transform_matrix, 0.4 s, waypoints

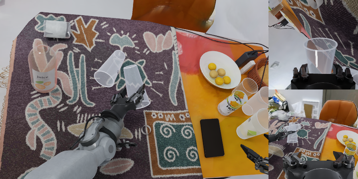R 291 -330 275, 78 22 -59, 27 -96 1, 89. L 559 -85 79, 77 -60 -20, 29 62 -73, 65. Camera 146 192 865, 43 -29 -85, -13 -96 26
right matrix: 0.563 0.273 0.780 0.291 0.165 -0.962 0.218 -0.330 0.810 0.005 -0.587 0.275; gripper: 0.089
left matrix: -0.562 0.289 0.775 0.559 -0.504 0.623 -0.598 -0.085 -0.656 -0.726 -0.205 0.079; gripper: 0.065

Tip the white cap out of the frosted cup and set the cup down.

left matrix: -0.607 -0.039 0.794 0.539 -0.701 0.496 -0.512 -0.012 -0.374 -0.868 -0.328 0.095; gripper: 0.060
